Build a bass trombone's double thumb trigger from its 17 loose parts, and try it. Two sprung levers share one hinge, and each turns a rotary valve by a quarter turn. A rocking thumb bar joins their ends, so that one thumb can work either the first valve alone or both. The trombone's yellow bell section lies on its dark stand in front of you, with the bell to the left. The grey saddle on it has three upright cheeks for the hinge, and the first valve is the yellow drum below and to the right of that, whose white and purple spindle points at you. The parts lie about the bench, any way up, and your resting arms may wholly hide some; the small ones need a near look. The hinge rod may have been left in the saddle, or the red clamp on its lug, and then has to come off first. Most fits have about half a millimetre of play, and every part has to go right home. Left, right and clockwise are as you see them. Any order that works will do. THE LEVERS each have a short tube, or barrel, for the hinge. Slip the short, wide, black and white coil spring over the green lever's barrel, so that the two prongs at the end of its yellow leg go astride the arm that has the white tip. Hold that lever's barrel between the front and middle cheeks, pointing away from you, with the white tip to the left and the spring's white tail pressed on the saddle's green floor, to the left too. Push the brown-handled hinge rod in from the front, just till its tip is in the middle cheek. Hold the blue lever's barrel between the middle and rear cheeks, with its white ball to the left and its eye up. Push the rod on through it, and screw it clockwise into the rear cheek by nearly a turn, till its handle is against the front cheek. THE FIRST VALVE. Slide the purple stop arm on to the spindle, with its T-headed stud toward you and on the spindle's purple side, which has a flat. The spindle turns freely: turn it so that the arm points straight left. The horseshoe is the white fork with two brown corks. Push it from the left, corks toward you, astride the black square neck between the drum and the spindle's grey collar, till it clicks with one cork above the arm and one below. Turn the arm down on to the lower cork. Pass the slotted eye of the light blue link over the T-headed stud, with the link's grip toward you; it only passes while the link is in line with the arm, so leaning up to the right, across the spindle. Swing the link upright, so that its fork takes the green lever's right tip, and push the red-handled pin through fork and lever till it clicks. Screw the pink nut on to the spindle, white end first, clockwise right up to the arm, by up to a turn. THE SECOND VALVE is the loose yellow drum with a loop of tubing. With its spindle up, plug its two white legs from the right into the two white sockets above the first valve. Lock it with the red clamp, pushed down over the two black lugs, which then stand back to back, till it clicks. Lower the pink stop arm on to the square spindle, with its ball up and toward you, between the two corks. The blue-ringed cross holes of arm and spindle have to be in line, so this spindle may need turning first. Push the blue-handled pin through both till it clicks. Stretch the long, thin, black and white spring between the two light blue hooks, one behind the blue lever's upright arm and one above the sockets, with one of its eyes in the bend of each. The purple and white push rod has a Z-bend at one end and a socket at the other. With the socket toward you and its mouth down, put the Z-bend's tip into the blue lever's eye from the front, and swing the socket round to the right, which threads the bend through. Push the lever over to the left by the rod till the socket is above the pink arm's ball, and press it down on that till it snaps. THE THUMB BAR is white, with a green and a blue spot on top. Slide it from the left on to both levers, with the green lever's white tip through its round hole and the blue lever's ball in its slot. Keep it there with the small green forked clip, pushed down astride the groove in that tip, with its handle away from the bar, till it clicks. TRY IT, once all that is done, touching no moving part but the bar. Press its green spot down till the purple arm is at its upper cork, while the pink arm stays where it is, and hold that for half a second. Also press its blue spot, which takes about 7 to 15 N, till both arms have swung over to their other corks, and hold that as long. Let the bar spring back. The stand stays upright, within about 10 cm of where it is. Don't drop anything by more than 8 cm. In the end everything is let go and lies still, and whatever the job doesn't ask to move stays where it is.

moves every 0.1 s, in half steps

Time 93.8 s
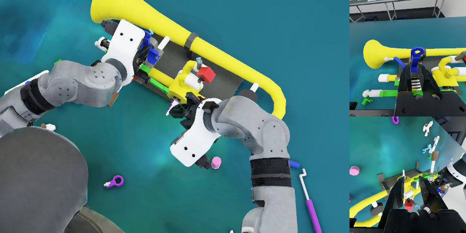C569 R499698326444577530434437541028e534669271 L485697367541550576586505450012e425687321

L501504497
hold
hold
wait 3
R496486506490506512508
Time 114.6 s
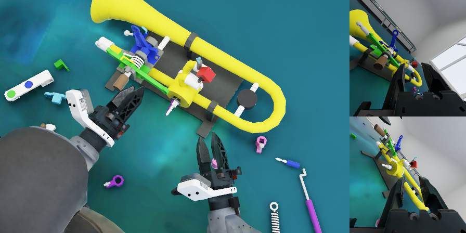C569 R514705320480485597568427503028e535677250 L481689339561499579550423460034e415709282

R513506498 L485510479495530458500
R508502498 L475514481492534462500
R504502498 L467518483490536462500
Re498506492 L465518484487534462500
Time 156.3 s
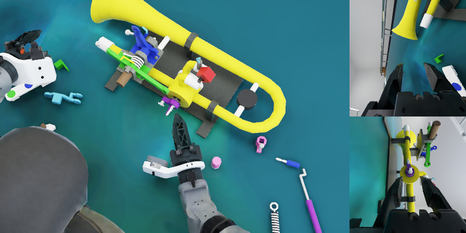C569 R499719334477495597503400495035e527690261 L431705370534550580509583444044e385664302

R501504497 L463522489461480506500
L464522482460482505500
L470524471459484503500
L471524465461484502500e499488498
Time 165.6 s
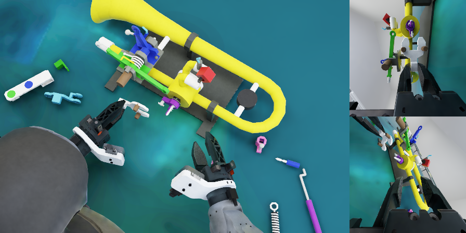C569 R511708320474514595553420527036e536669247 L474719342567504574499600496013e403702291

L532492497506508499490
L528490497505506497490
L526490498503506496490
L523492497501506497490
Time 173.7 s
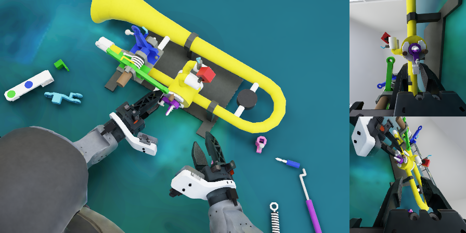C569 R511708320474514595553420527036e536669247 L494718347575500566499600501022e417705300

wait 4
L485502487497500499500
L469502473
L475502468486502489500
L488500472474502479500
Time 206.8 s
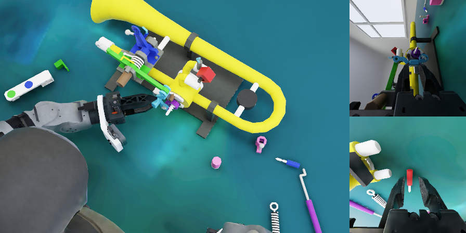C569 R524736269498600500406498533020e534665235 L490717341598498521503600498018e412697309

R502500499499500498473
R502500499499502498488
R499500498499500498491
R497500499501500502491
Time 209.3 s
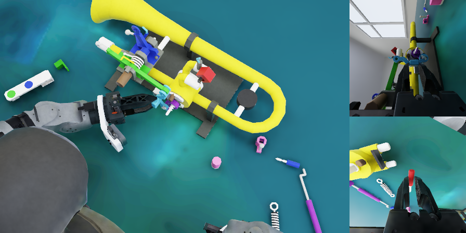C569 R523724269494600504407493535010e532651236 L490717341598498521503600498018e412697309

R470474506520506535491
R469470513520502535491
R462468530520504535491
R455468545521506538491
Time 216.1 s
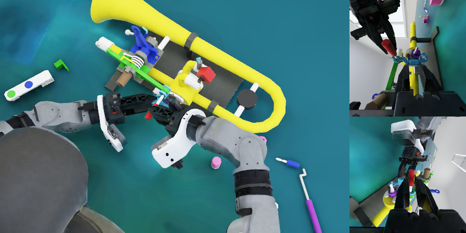C569 R486707333427550546457413526010e530681270 L490717341598498521503600498018e412697309

R505500511
R505502511
R508502512
R507502510
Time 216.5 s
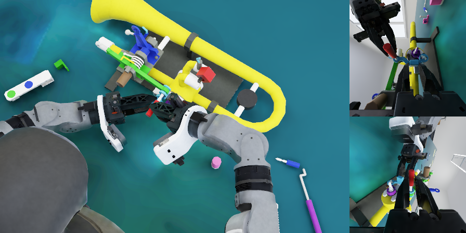C569 R487707334426550546458413526010e529681272 L490717341598498521503600498018e412697309

R507502510
R509502513
R508502512
R508502512
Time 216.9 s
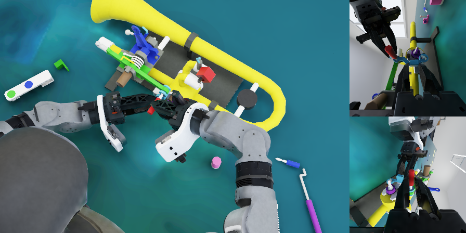C569 R488707335426549546458413526010e529680274 L490717341598498521503600498018e412697309

R511502513
R511504513
R512502514
R512502514
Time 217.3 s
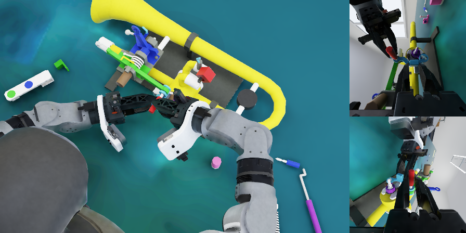C569 R488707336425549545458413525010e528680275 L490717341598498521503600498018e412697309

R512502514
R515502517503508496491
R517500521502510495491
R517498521502510495491
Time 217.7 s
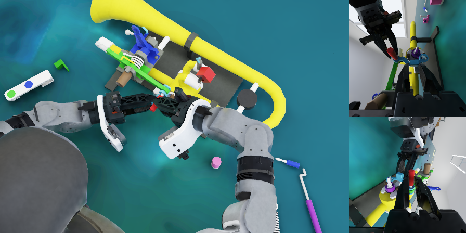C569 R489707337425549545458413525010e528679276 L490717341598498521503600498018e412697309

R518498518502510495491
R520496521504510496491
R521496521504512494491
R521496521504512494491
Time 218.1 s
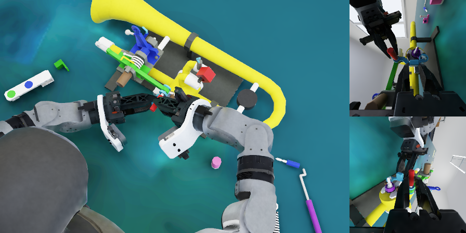C569 R489707337426549546457413525010e528679276 L490717341598498521503600498018e412697309

R520496521504512494491
R520498517503510496491
R518498513503508496491
R518498513503508496491
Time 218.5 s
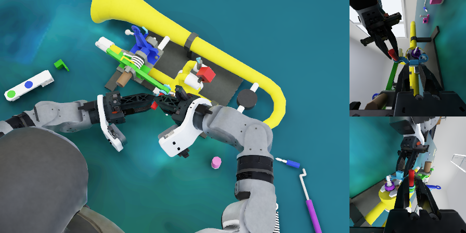C569 R489707338427550547457413525010e528679276 L490717342598498521503600498018e412697309

R515496513503506496491
R515496513503506496491
R515496513503506496491
R515496513502508495491
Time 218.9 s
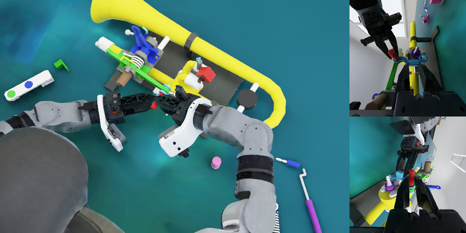C569 R489707338427549547457413525010e528679276 L490717342598498521503600498018e412697309

R515496513502508495491
R515496513500508496491 L501500497500500500514
R517496512501508497491 L499500498500500500510
R515496513502508499491 L499500498500500500507
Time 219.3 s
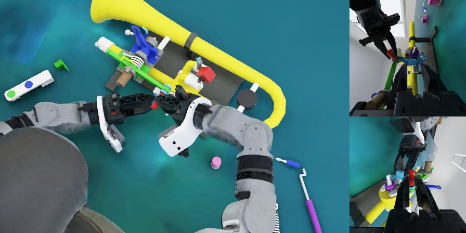C569 R489707338427550547457414525010e528679276 L490718341598499521502600497027e412697309

R514496511502506499491 L503494501
R514496511502506499491 L504494500
R514496511503506496491 L503494501
R513498512502506495491 L503494501
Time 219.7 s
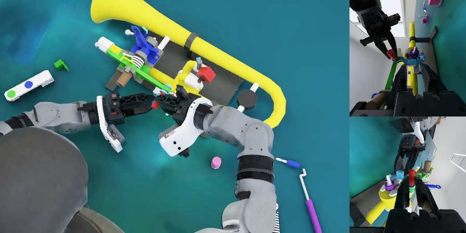C569 R490707338427549547458413525010e528679276 L490717341598499521502600497027e412697309

R513498512502506495491 L502496499
R514498511502506495491
R514498511502506495491
R514498511502506495491
R514498511503508496491
R514498511503508496491
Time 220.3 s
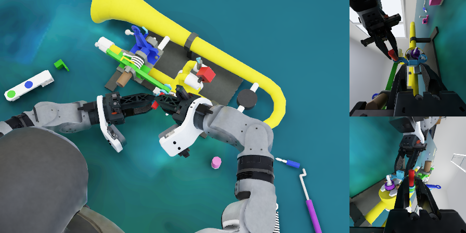C569 R489707338427549547457413525010e528679276 L490717341598498521502600498027e412697309

R514498511501506497491
R514498511500506496491
R508498507501504497491
R504500504502502499491
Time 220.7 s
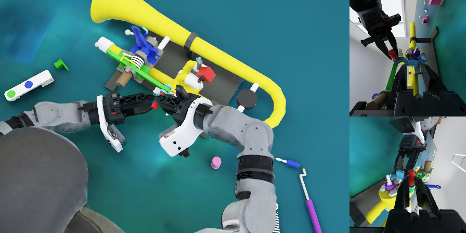C569 R490707338427550547457413525010e528679276 L490717341598498521502600498027e412697309

R503500501
R500502500500500500491
R500502500500500500514
R502502499500500500510
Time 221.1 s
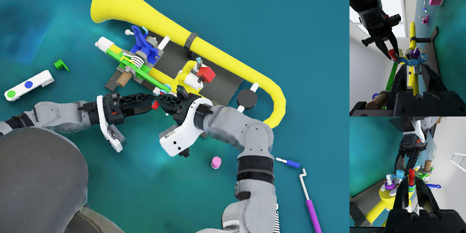C569 R491707339428550549458413526015e528679276 L490717341598498521502600498027e412697309

R497500499500500500506
R487500493
R487500493499494503500
R487498493499494503500
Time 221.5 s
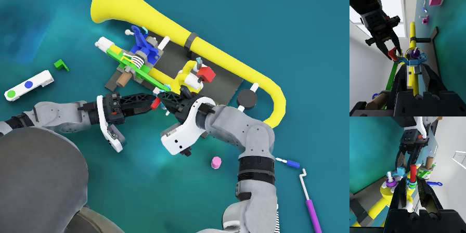C569 R491707339429550549457414526019e528679276 L490717341598498521502600498027e412697309

R490498494
R492498497
R492498497
R497500499
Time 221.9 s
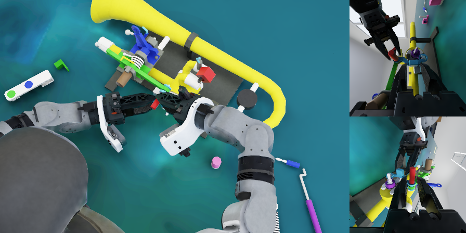C569 R490707339428550548458413526019e528679276 L490717341598498521502600498027e412697309

hold
hold
hold
hold
R509492496
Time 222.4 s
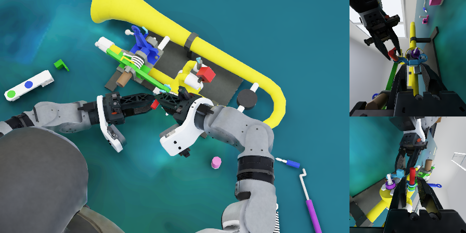C569 R490707338428550548458413526019e528679276 L490717341598498521502600498027e412697309

R519486488
R523480484
R522478482
R514486488
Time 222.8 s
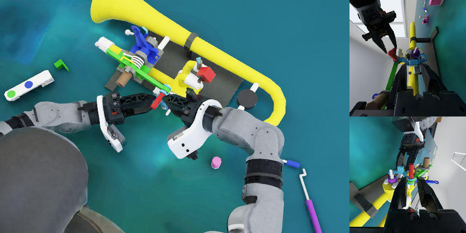C569 R494705336428550548457413526019e530678274 L490717341598498521502600498027e412697309

R505494493
hold
hold
R504500498
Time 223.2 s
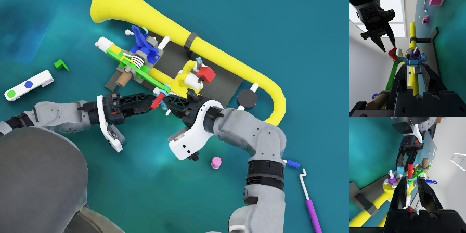C569 R494704336427550548457413525019e530677273 L490717341598498521502600498027e412697309

R504500500
hold
hold
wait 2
R511508490491510504529 L483500497
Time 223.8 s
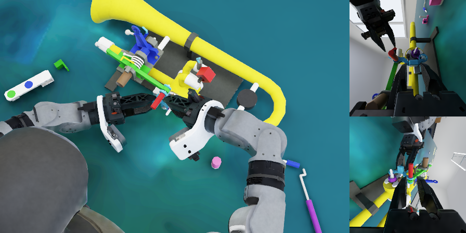C569 R495704335428550548458413527025e531677273 L490717341598498521503600498027e411697308

R521514483479520513529 L465502493
R523514479474524515517 L441498494502496499500
R518512482475524517500 L428490496504492498500
R513510487481518512500 L439486499504492496500
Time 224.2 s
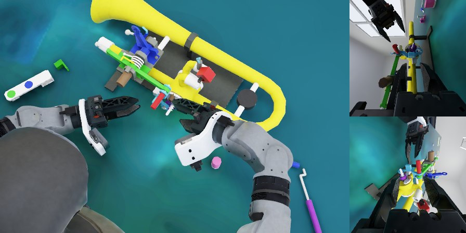C569 R499707332431552551470416545047e532678267 L480717340597498523502600499027e403695305

R512510487483516511500 L439480504506488495500
R513510487481516512500 L430480508507484496500
R514512484479518513500 L423478512507482496500
R514512484479518513500 L428470521509478496500
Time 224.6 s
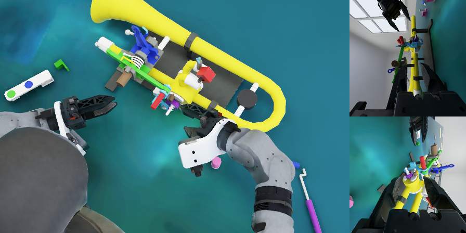C569 R502709329433553553481420557047e533678263 L467714340595496532504600503027e395692301

R516514483479520511500 L426468526512474496500
R517514485480518510500 L433470527512476496500
R519516484478520513500 L443462542514472497500
R521518480472524516500 L449456555515466499500
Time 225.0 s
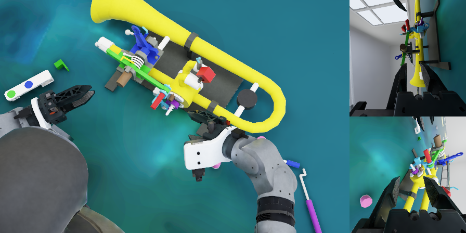C569 R506711326436555554495427568047e534678259 L457709346589491546505599511027e390688297

R515512486479518511500 L464470540511474499500
R514512484479518511500 L488470547509474500500
R519518479476522514500 L504468556512472501500
R528522475470526517500 L518464563512470501500
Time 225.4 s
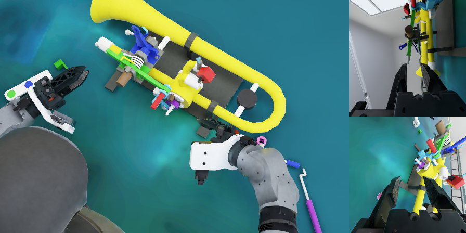C569 R510714323439558554510438578047e535676255 L456703355580486558504598518027e391689297

R526520476470528517500 L526468561510474502500
R526520476470528515500 L517482538506484504500
R527522473468528516500 L504498516503492505500
R528522475469528518500 L496508502500498504500
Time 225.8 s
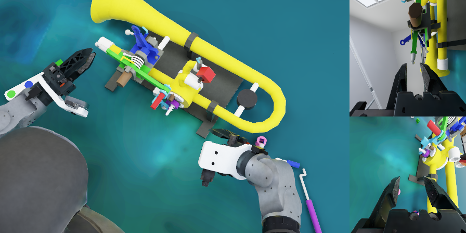C569 R514717319442562553529455585047e536675252 L459699361575484565502597522027e394692299

R528522475469528518500 L498506501
R529522474468528516500 L498506501
R529522474468528516500 L498504501
R528522475470526515500
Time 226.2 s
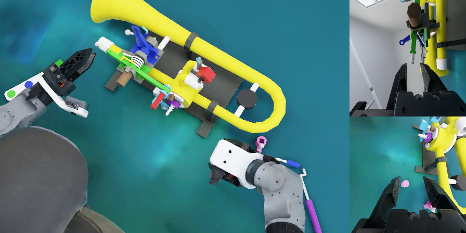C569 R519720315444565551545473585047e536674250 L459699361574484565501598522027e394692299

R524520477473524513500
R523518479478520509500
R515514486485512505500
R514512488488510504500
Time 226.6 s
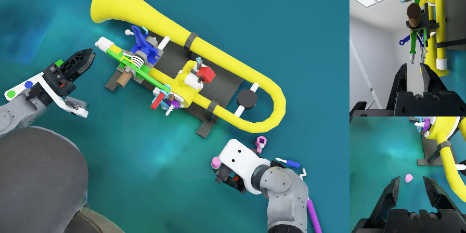C569 R522722313445568549557488581047e536673249 L459700361575484565501598522027e394692299

R514512488488510504500
R513512487488510504500
R515512486486510503500
R515512486486510503500
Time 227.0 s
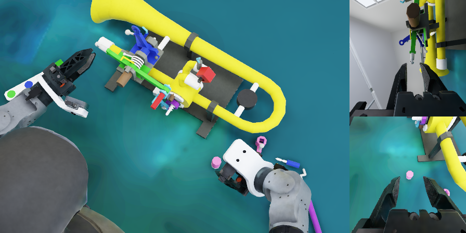C569 R524723311446569548562494578047e536673249 L459700361575485565501598522027e394692299

R515512486487510504500
R511508490492506502500
R508506494
R504506496
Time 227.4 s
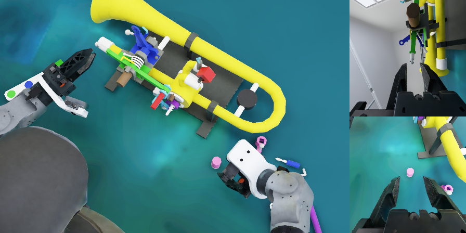C569 R525724311446570547564499576047e536673249 L459700361575485565501598522027e394692299

R504506496
R504504496
R504504496
R504504496
R503504496
R503504496
R503504496
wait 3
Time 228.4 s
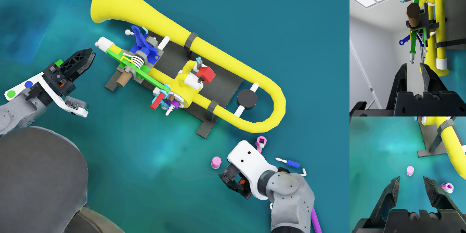C569 R525724310446570547565499576047e536673249 L459700361575485565501598522027e394692299

hold
R491512509501496502485
R481524516499492503485
R477530521499492503492
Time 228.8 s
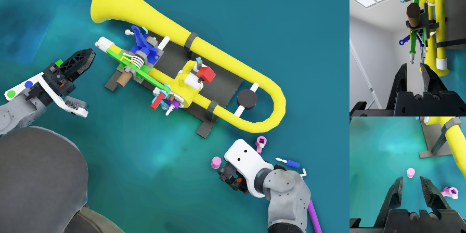C569 R523727312444570545563500578034e535676251 L459700361575485565501598522027e394692299

R479528517498492501500
R483524515
R485520514
R489512510
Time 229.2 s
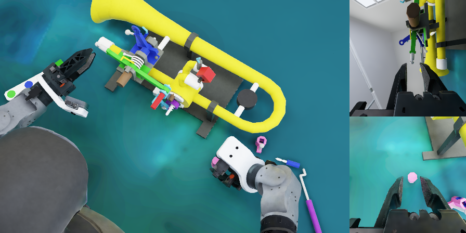C569 R520731314442570542560501580034e534679254 L459700361575485565501598522027e394692299

R494504505
R498500505500500500466
R496498504501500502466
R497498504501500502481
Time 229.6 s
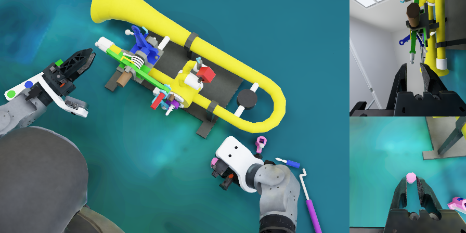C569 R520732314443570542560501580017e534680254 L459700361575485565501598522027e394692299

R496498504503500501484
R497498504502500499484
R497498504500500500484
R498478501
